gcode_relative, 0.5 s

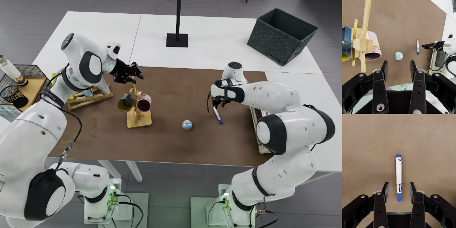R 519 -302 83, -1 1 -100, 28 -96 -1, 44. L 435 178 390, 30 -53 -80, 12 -80 58, 45. Camera -183 -1 1040, 55 1 -84, 4 -100 2

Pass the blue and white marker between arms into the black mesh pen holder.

T1 G91 G1 X-0.3 Y-0.1 Z-0.9 A0.1 B0.1 C0.0 S44.9
T2 G91 G1 X-12.6 Y-15.6 Z-7.5 A-4.0 B-1.4 C2.2 S45.0
